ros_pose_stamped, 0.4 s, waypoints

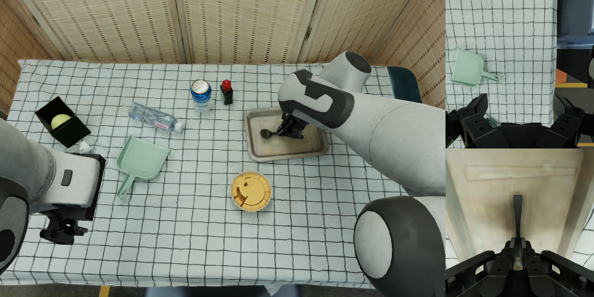R 654 -173 34, -6 34 -94, -99 -16 0, 6. L 337 246 315, 2 -1 -100, -100 0 -2, 85. Camera 233 -17 858, 39 3 -92, 6 -100 -1
right_pose: {position: {x: 0.6535, y: -0.1733, z: 0.0338}, orientation: {x: -0.750, y: 0.638, z: 0.132, w: 0.111}}
right_gripper: {position: 0.0056}
left_pose: {position: {x: 0.3370, y: 0.2464, z: 0.3154}, orientation: {x: -0.706, y: 0.708, z: -0.008, w: 0.004}}
left_gripper: {position: 0.0849}

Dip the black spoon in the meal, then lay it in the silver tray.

right_pose: {position: {x: 0.6594, y: -0.1717, z: 0.0278}, orientation: {x: -0.750, y: 0.639, z: 0.130, w: 0.114}}
right_gripper: {position: 0.0001}
